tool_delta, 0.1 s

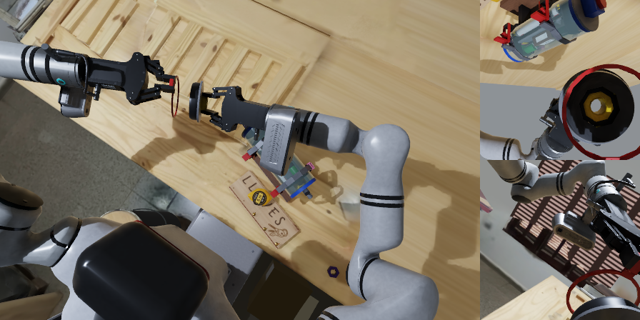R -109 459 212, -90 23 36, 19 -55 81, 30. L -169 386 220, 96 26 -7, 9 -5 99, 13. Camera 763, -10 97 20, 99 10 0

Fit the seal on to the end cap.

R504501508500502502470 L499499503500500500487
